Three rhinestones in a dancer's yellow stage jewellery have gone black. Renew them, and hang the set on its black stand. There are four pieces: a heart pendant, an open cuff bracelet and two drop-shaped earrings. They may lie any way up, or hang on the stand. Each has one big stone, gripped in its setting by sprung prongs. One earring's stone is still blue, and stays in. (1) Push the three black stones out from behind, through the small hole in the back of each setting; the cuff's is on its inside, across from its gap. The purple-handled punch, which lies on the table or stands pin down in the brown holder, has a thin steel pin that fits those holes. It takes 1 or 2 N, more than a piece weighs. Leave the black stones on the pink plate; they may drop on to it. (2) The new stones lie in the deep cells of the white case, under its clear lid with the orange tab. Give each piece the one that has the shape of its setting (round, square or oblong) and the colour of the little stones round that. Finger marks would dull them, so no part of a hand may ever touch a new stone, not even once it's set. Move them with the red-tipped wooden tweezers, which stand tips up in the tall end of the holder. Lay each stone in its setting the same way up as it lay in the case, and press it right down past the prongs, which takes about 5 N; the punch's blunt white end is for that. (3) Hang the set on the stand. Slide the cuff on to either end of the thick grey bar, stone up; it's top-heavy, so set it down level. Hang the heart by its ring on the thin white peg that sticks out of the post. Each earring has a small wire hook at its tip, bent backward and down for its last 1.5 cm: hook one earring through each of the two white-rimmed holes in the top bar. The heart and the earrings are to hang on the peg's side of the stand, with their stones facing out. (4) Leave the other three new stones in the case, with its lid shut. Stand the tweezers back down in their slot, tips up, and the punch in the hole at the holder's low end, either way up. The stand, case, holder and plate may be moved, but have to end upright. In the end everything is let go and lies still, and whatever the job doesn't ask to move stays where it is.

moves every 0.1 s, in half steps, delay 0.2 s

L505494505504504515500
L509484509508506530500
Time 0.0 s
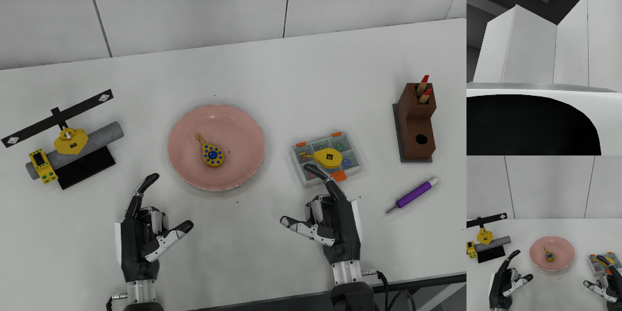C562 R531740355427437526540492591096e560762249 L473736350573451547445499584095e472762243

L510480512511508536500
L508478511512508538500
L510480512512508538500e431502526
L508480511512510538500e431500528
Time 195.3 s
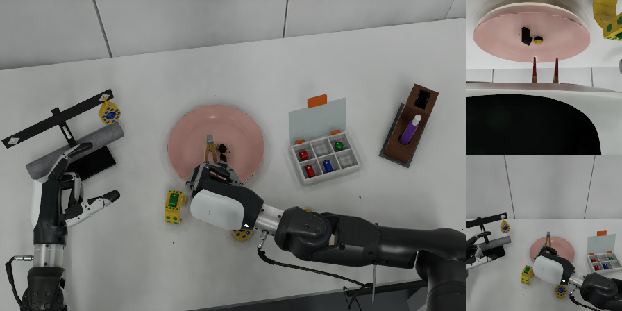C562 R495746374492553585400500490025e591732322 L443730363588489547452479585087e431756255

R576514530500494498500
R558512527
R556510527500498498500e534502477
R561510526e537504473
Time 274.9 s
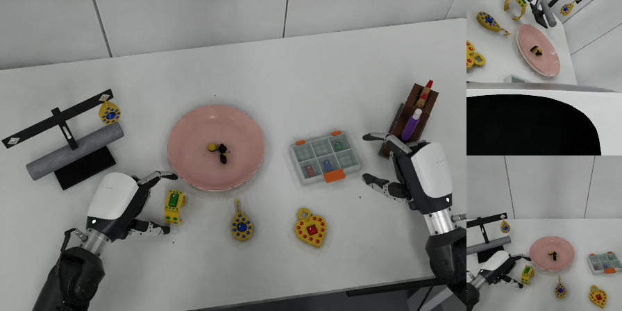C562 R564740372409531529496427568066e627735278 L470763360569569519517459590089e416745265

L508512499
L508512499
L508514501e497496504
L508510499e495494505
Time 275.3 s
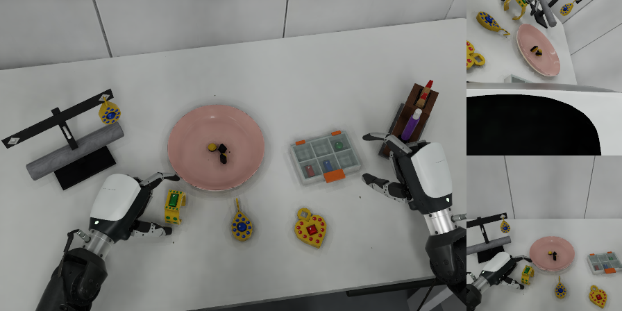C562 R564740372409531529496427568066e627735278 L470765361570569519517459590089e416746265

L504506499500500502483
L500502502500498502483
L498500502500498500494
hold
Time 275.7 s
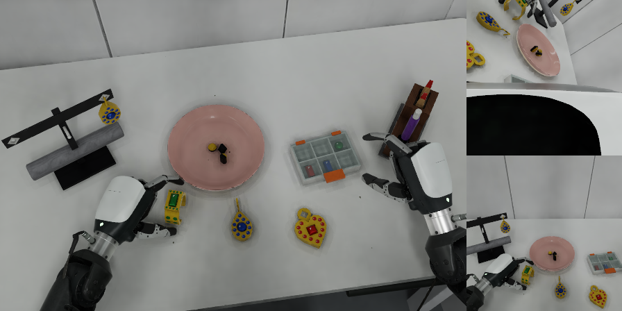C562 R564740372409531529496427568066e627735278 L472766361570569519516460590076e417746266

hold
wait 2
L502500498500502500485
L502500498500502500485
hold
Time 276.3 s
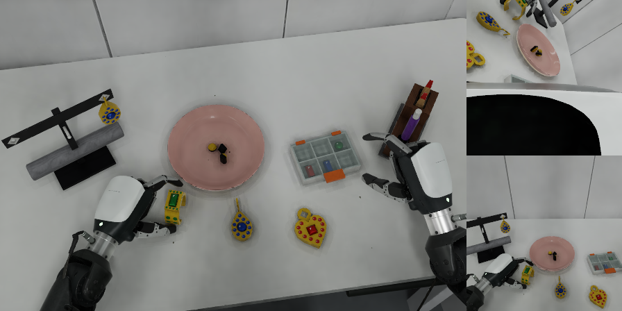C562 R564740372409531529496427568066e627735278 L472766361570569519516459590067e417746266

hold
hold
hold
L500502500500500500485
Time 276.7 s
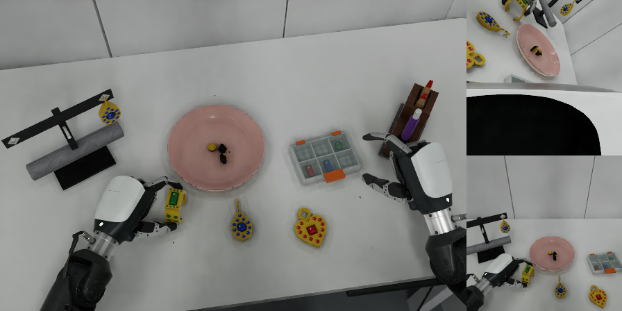C562 R564740372409531529496427568066e627735278 L472766361570569519516459590063e417746266

L500500500500500500485
L500500500500500500486
hold
hold
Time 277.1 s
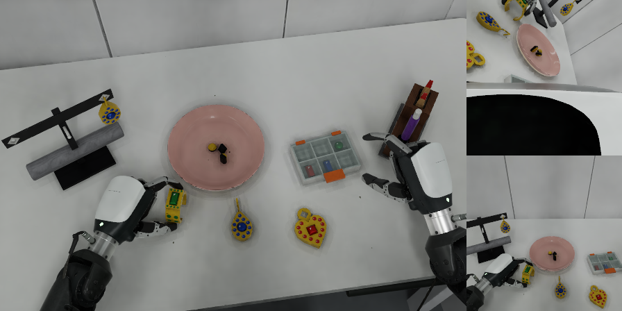C562 R564740372409531529496427568066e627735278 L472766360570569519516459590063e416745265

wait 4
L492480501500498502490
L484458501500496502490
L455456505501490504490
L432468508503484507490
L430484505501484506490
L429492501499484504490
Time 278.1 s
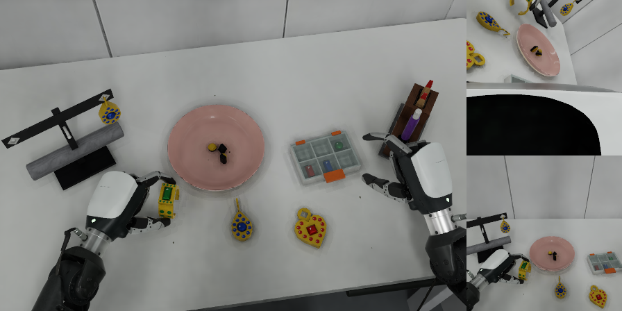C562 R564740372409531529496427568066e627735278 L465759362567570523512459590063e413743264

L425494500499482504490
L417492501501480506490
L443494499501486504490
L443494499499488504490
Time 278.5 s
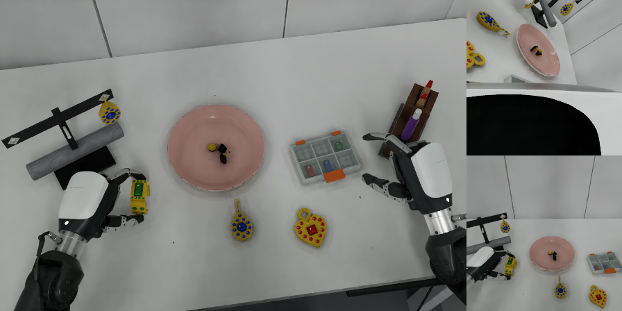C562 R564740372409531529496427568066e627735278 L452758362562572530504459591063e409741260

L433492500502486502490
L417490499501480504490
L439496499502486502490
L442498495502486502490
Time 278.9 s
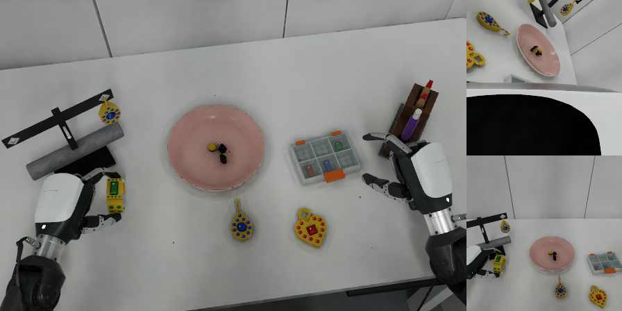C562 R564740372409531529496427568066e627735278 L441756362558573537496458591063e406739257

L432494495502484500490
L418494495502482500490
L438498496502486502490
L442498495502486500490
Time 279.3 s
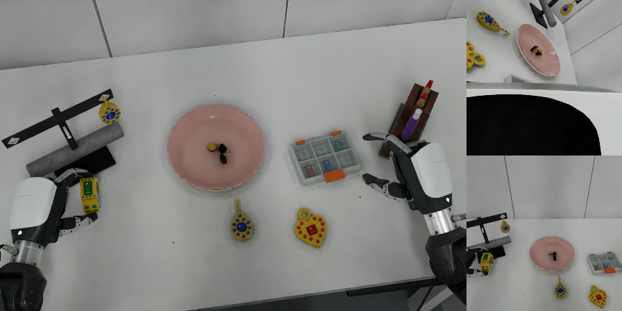C562 R564740372409531529496427568066e627735278 L429755362554572543487456589063e404737253

L432496493502484498490
L420494494502482498490
L440498495502488500490
L441500501502486498490
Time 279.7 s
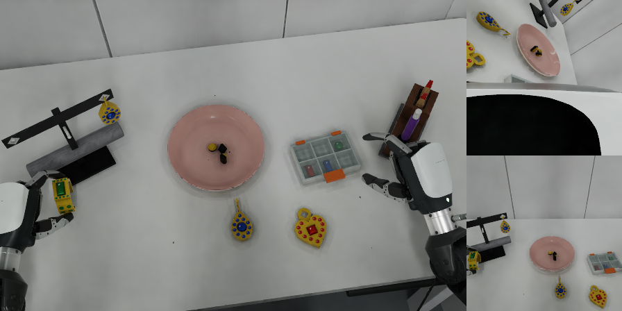C562 R564740372409531529496427568066e627735278 L417754361550571549478455587063e402735251

L432500506503484494490
L420500508503480494490
L444500505501486496490
L454502521501486496490
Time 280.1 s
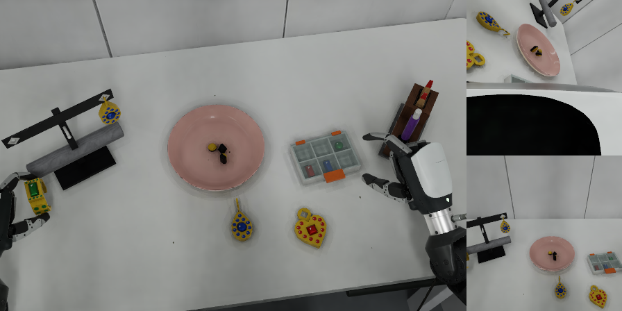C562 R564740372409531529496427568066e627735278 L405755361547569555469455584063e402735250

L454506535499486496490
L453506541499486494490
L468502534499490494490
L487504532499492496490
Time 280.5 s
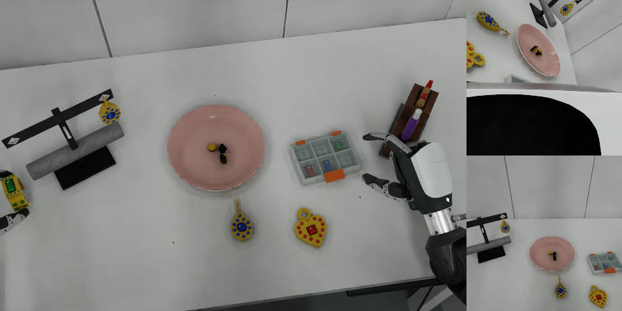C562 R564740372409531529496427568066e627735278 L395756365543569558460457581063e402734254

L495506532498494498490
L499508530
L500508526498496500490
L501504520
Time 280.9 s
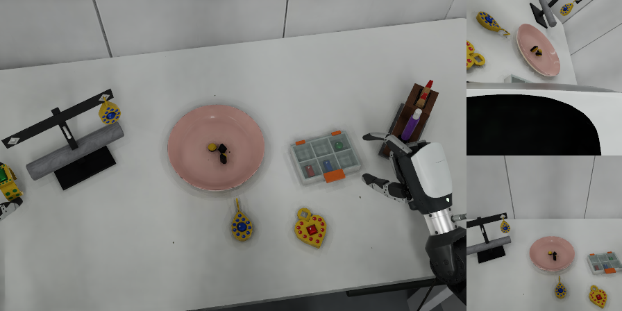C562 R564740372409531529496427568066e627735278 L392757371542569559456458579063e403735259

L508502515
L510506512
L515508510
L515506510
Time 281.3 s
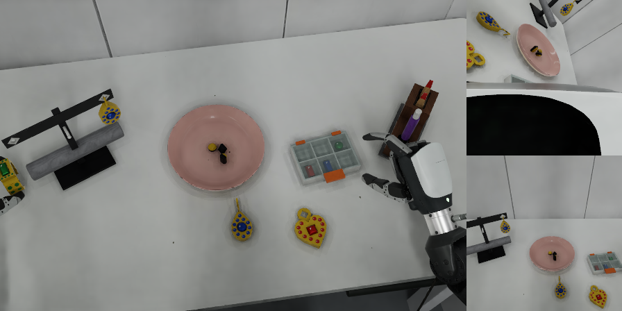C562 R564740372409531529496427568067e627735278 L393758373541569559456458579063e404735262

L509502507
L503500505
hold
hold
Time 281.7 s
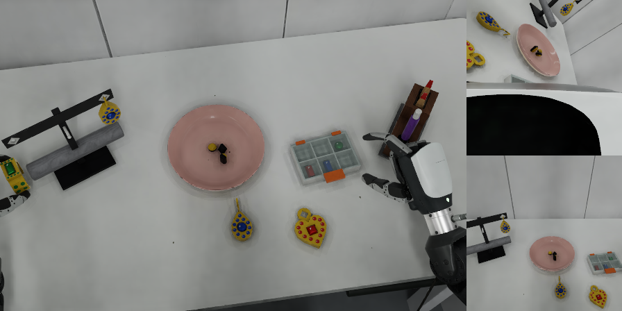C562 R564740372409531529496427568067e627735278 L394759374541570559455459580063e405736263

L507502505502498500490
L515506508504498503490
L526506512
L532504515504500501490
L534498517
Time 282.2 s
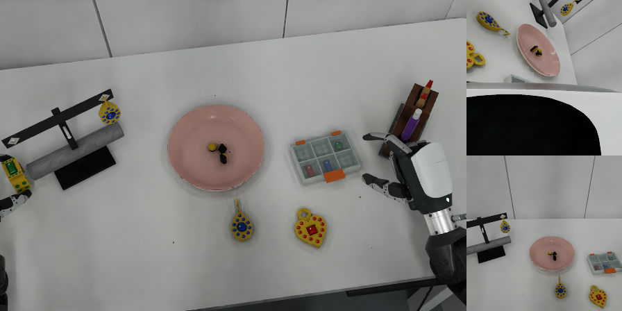C562 R564740372409531529496427568067e627735278 L396760375539570560455458579063e406737264

L535498520
L535498520
L535496522
L524500514
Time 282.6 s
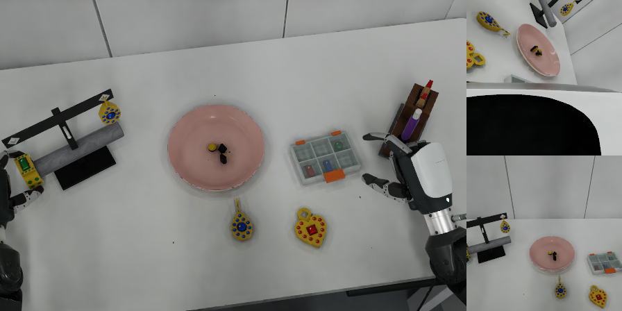C562 R564740372409531529496427568067e627735278 L402761378539569561455457578063e409739266

L515504508
L507508505
L504508503
L504506503500500500514
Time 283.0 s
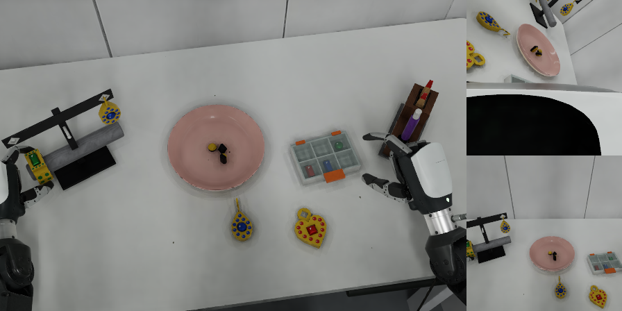C562 R564740372409531529496427568067e627735278 L405761380539569561455456578063e410740267

L502502502500500500510
L502502500500500500505
hold
hold
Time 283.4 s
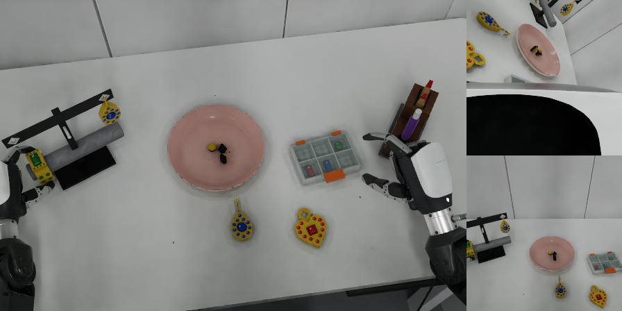C562 R564740372409531529496427568067e627735278 L405762380539569561455456578064e411740268

hold
L502500500500500500526
L502500500500500500526
L502502500500500500513
hold
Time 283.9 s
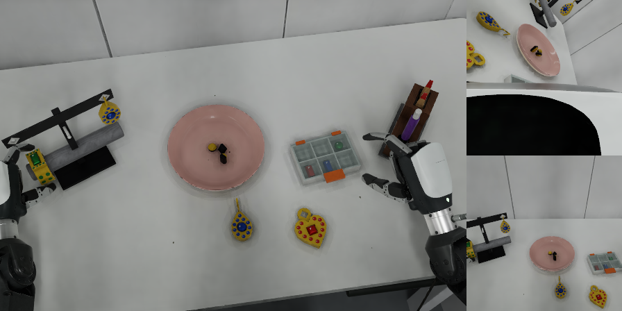C562 R564740372409531529496427568067e627735278 L405762380539569561455456578084e411741268

hold
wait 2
L495484491
L492466485
L491456478
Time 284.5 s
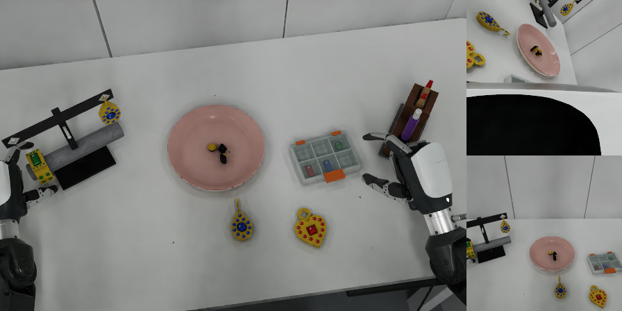C562 R564740372409531529496427568067e627735278 L406761380539569561455456578085e410740267

L481452477
L493460467504502503500
L505468456507506505500e493504454
L525486445511512510500e501512443
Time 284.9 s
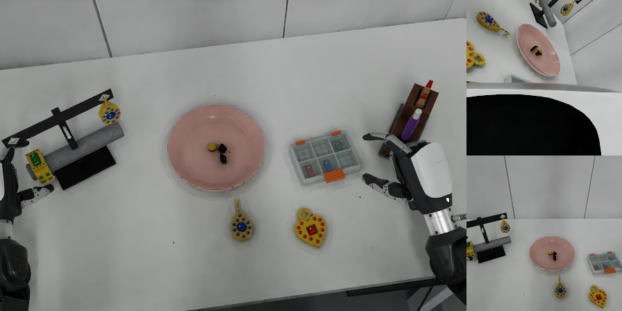C562 R564740372409531529496427568067e627735278 L406752376540567562456454577085e408740262

L540500439514518512500
L536508449511516510500
L538510451508516511500
L546504451513518518500
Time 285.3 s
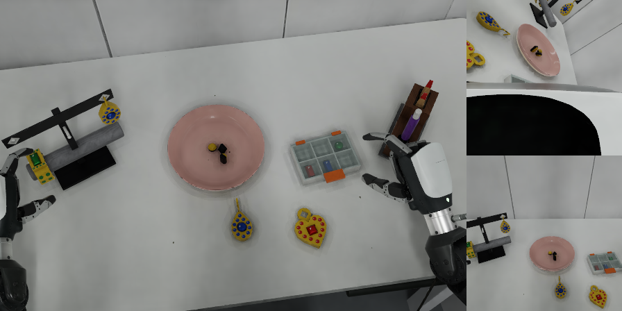C562 R564740372409531529496427568067e627735278 L412750367541564565467444576085e408741254

L538502461510514514500
L540506462508514513500
L551500459513520520500
L539500468510516514500
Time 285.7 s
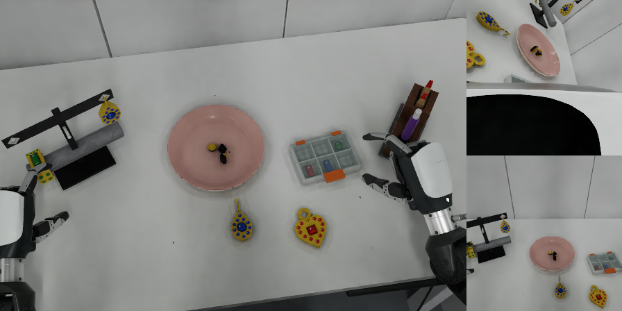C562 R564740372409531529496427568067e627735278 L420750360541563566481435574085e408741247

L539502470508514515500
L550498465512518524500
L538496476508516515500
L538498476506516513500e481482493
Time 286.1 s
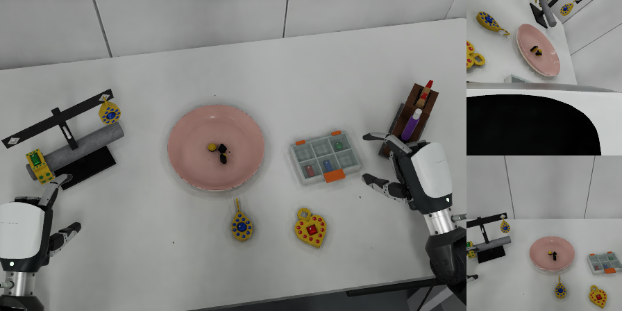C562 R564740372409531529496427568067e627735278 L430749354540563567501427568085e408741243

L549496471511518522500e479478495
L562496469514522528500
L561494471514522528500
L563494473514524527500
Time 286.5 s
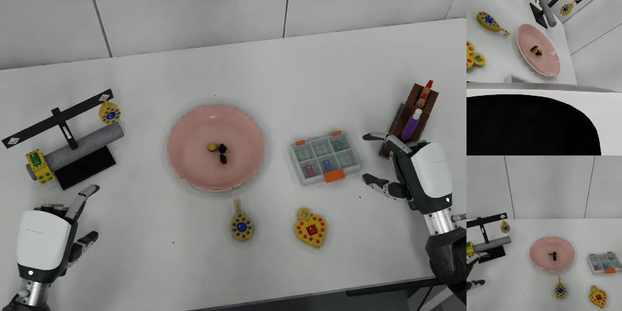C562 R564740372409531529496427568067e627735278 L440749349539564566520424562085e406738242

L565494476512524526500e478478513
L564494478512524526500e477476521
L562490481514524528500
L563490484516524527500
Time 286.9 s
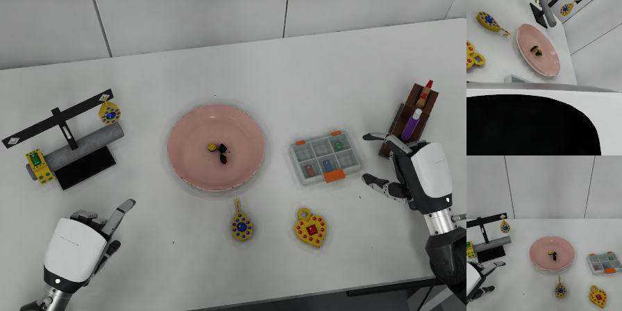C562 R564740372409531529496427568067e627735278 L454750343538566565544425550085e404737244

L567492486514524527500
L569494487512524526500
L571494489514524527500e489486545
L573494489514526527496e490486553
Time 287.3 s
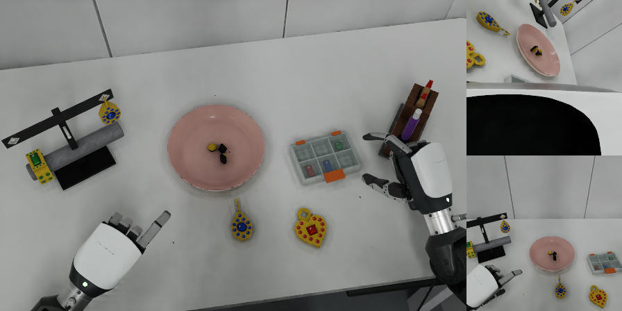C562 R564740372409531529496427568067e627735278 L467749340535567566565432534085e402735249

L570494493514526527500
L569494497516524527500
L573496497516524527500
L551494498510516514500e500488551
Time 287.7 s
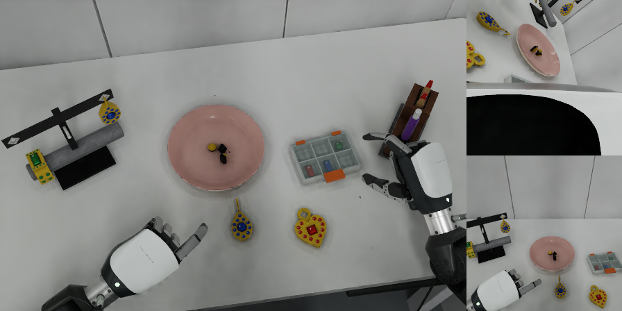C562 R564740372409531529496427568067e627735278 L480750337533568566582445516085e401733258

L553492500510516512500e501484559
L561500501513520522500
L546496505510514516500
L554492504512516514500
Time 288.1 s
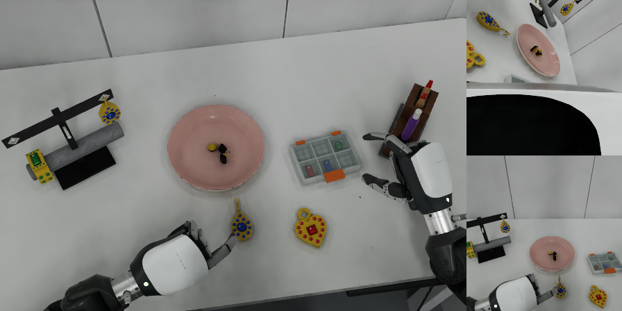C562 R564740372409531529496427568067e627735278 L491752336532568566590456501085e403733268

L564504502513520520500e521486574
L555500498510518514500e516480567
L556496507512516514500
L563502512515518519500
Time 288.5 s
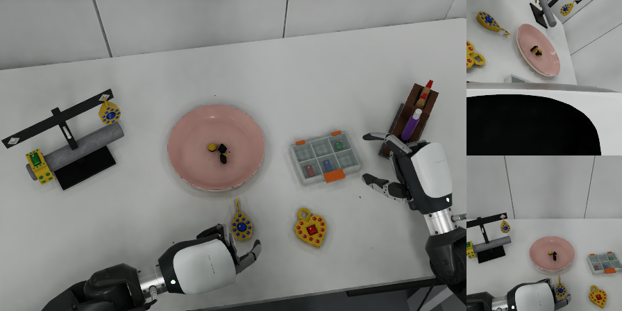C562 R564740372409531529496427568067e627735278 L502754335533568566593466488085e407732278

L558504505512516516500
L562504506512516514500e537476577
L569512509513518518500e545468586
L561506514514516516500
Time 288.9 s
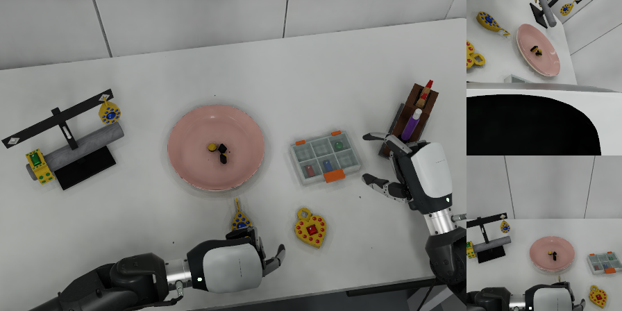C562 R564740372409531529496427568067e627735278 L512756335533566567595478476085e413730290

L558500517514514512500
L555510513512514512500e549474562
L551516508508512513500e547470560
L545506513511510510500
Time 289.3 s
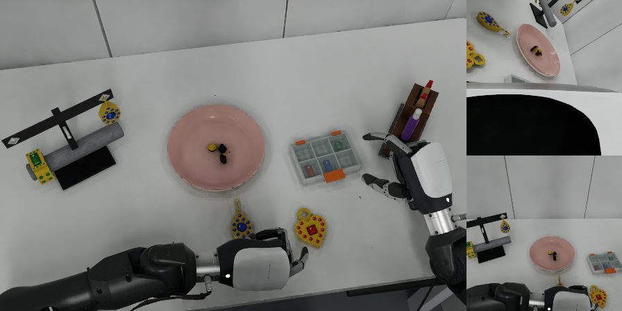C562 R564740372409531529496427568067e627735278 L523759336533564569593490465085e420726301

L528494513507506505500
L521502509e522480528
L517508511504502503500e520480525
L514508514505502505500
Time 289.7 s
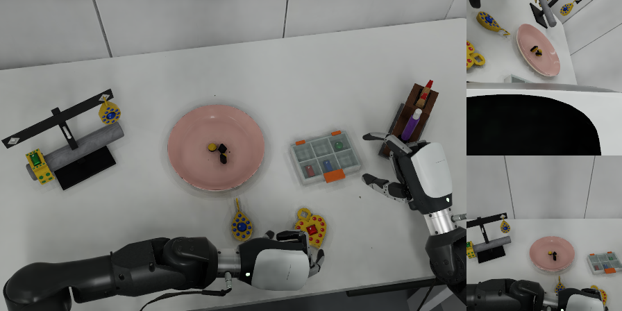C562 R564740372409531529496427568067e627735278 L529760337534563570591496460085e426723308

L514504514
L515506510502502502500
L513508508
L513508508504502503500
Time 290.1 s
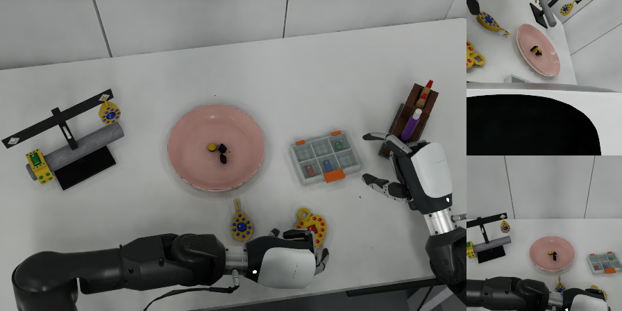C562 R564740372409531529496427568067e627735278 L532762340533563570591498459085e429721312

L509506506e514486516
L506502503e508484513
L501496506
L499496508
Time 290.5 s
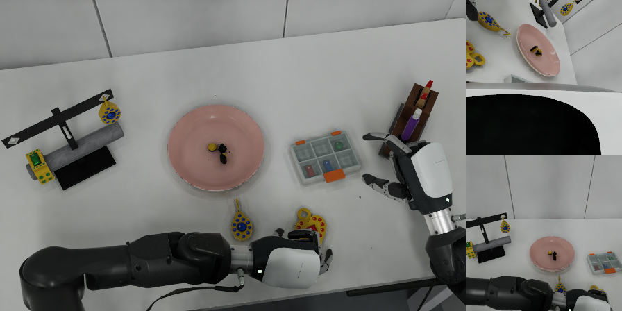C562 R564740372409531529496427568067e627735278 L534764339533563571590500457085e432720313

L499498506
L499498506
L499498506
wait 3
L509504518
L519510531
L521514532
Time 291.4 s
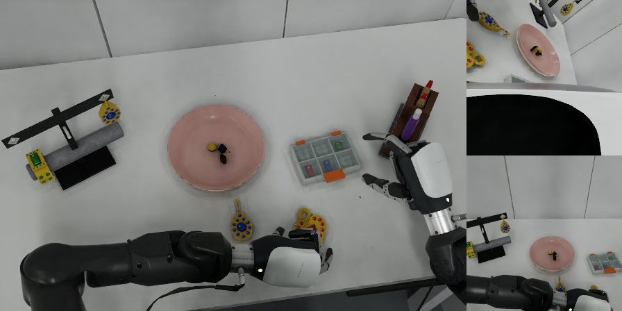C562 R564740372409531529496427568067e627735278 L534764341533562571591501458085e433719314

L520514525
L514510512
L509512507
L507514505
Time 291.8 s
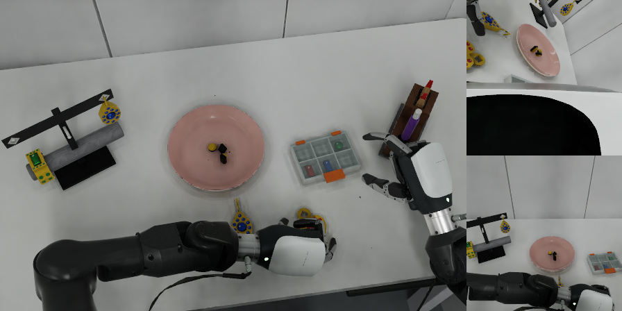C562 R564740372409531529496427568067e627735278 L537767347532563571591501458085e437720315

L505514507
L505514505
L506516503
L504514501
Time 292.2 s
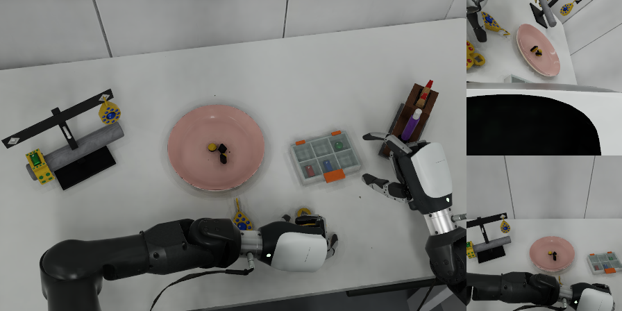C562 R564740372409531529496427568067e627735278 L538768349533562571591500458085e439721316

L504514501
L506514503
L504512501
L502506498500502500487
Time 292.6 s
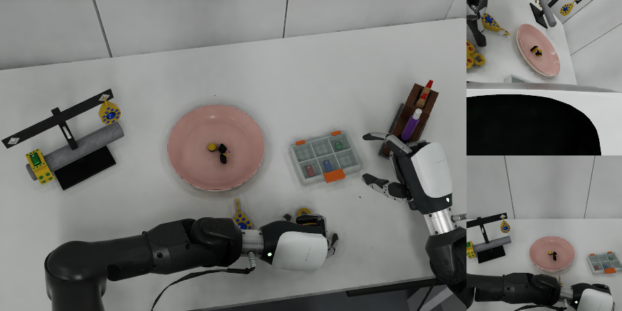C562 R564740372409531529496427568067e627735278 L538771350533562571591500458085e440722315

L503502496500502500487
L500502498500502500495
hold
hold
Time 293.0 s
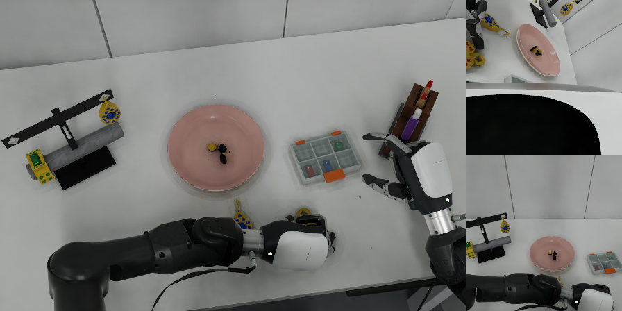C562 R564740372409531529496427568067e627735278 L539771350533562571591500458074e441722315

hold
L501502496500500500486
L500502498500500500486
hold
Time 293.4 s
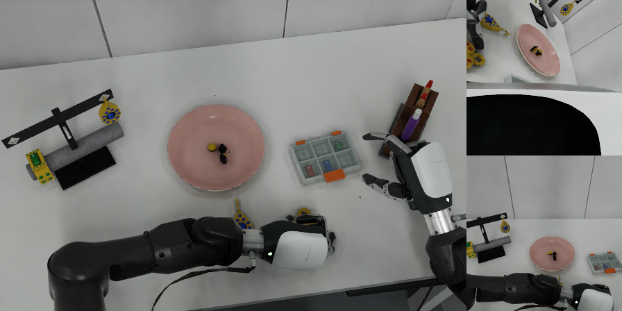C562 R564740372409531529496427568067e627735278 L538771350533562571591500457065e441722315

hold
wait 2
L500500498500500500485
L500500498500500500485
L500500498500500500488
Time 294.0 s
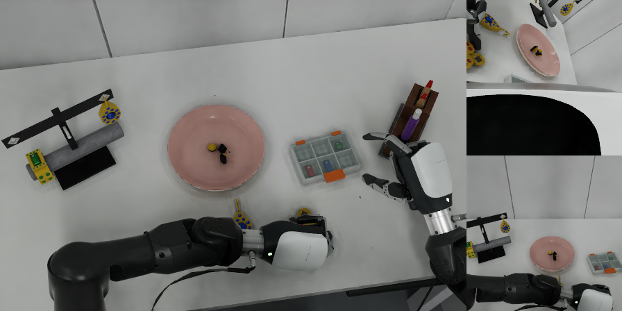C562 R564740372409531529496427568067e627735278 L539771350533562571591500458060e441722315

L500500500500500500488
L500502500500500500488
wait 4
L496478501502500502490
L490456502503498505490
L472446510513496510490
L452444525522494516490
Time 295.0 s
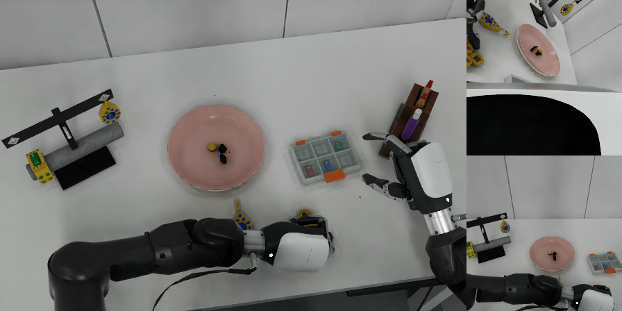C562 R564740372409531529496427568067e627735278 L539769348533563571590501457060e439721316

L435454526527492520490
L427458525531492521490
L447472516520494515490
L445474516518494515490e469448507
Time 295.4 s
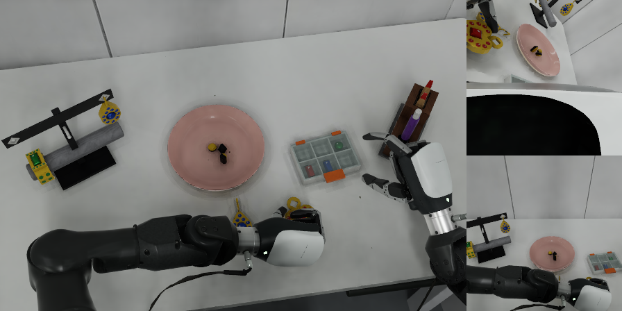C562 R564740372409531529496427568067e627735278 L530760352522552582591519464060e434713318

L436470518524492518490e467440507
L447470518520494515490
L444468520520494513490
L434470520525494518490
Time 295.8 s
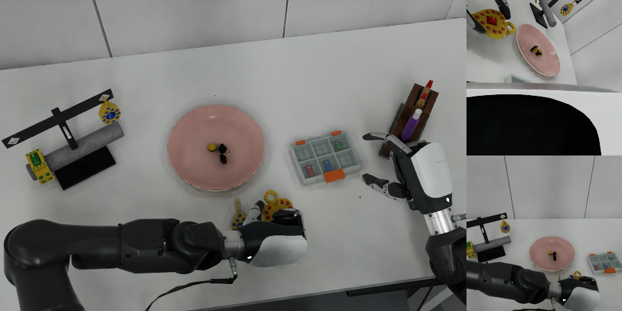C562 R564740372409531529496427568067e627735278 L520757354513544589590532471060e428705318

L439480515520494517490
L437480514520494515490e474452498
L431474515524494518490e472448496
L439472517520494515490
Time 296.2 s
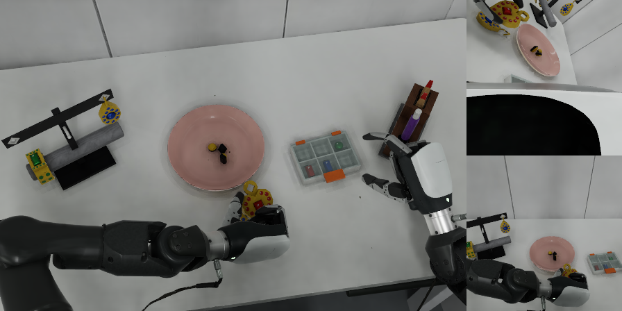C562 R564740372409531529496427568067e627735278 L509754356506532595587545479060e423699317

L437472516522492514490
L429476515524492518490
L431486511518492517490e477462490
L431482513520494515490e477460490
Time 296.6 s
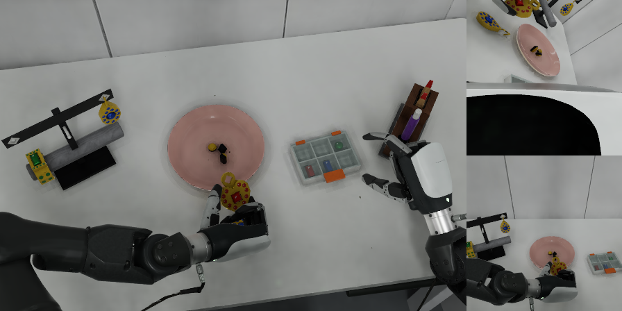C562 R564740372409531529496427568067e627735278 L498749359500518598582557490060e418693316

L428474517526494516490
L431476515522492514490
L427484515520492513490
L421486514522492516490e471474479
